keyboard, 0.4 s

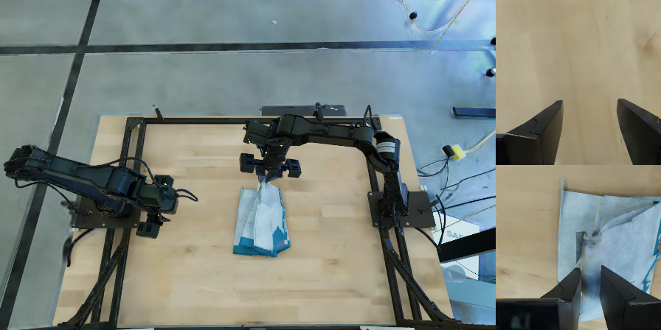R 59 906 356, -24 92 -31, 97 25 -1, 12. L -242 936 258, 31 95 -5, -17 0 -98, 39. Camera 1049, 1 91 41, 100 -1 0

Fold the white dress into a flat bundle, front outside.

R> d19 r12 w2 k2 j4 x12 L> x1
